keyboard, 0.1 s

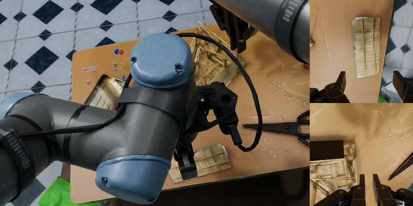R 84 617 470, 5 94 -35, 65 -29 -70, 14. L -46 639 240, 0 100 -1, 22 -1 -98, 70. Camera 727, -14 87 48, 99 16 0

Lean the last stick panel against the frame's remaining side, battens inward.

R> d1 r14 s12 i4 q1 j6 z5 L> d1 f7 x1
